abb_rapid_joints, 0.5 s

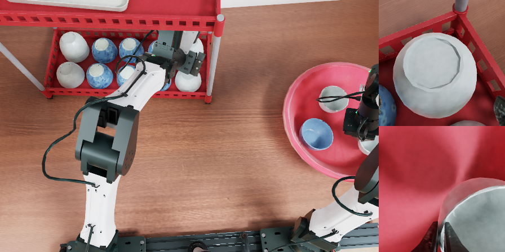R joints -30 107 72 -58 18 -6, 255 -452 77, -20 -26 -94, -35 -88 32, 5. L joints -22 131 98 -13 6 7, 549 11 77, 59 -35 -73, -52 -86 0, 92. Camera 33 38 899, 33 -2 -95, -6 -100 0
T_ROB_R: MoveAbsJ [-30.1,106.8,72.4,-58.4,18.2,-6.2], vmax, fine, tool0;
T_ROB_R: g_MoveTo 4.7;
T_ROB_L: MoveAbsJ [-22.0,131.4,97.9,-12.9,5.9,7.1], vmax, fine, tool0;
T_ROB_L: g_MoveTo 91.9;

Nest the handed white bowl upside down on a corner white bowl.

T_ROB_R: MoveAbsJ [-30.3,105.1,74.4,-60.0,18.0,-6.4], vmax, fine, tool0;
T_ROB_R: g_MoveTo 0.5;
T_ROB_L: MoveAbsJ [-21.2,124.7,91.2,-11.5,6.7,7.3], vmax, fine, tool0;
T_ROB_L: g_MoveTo 91.6;
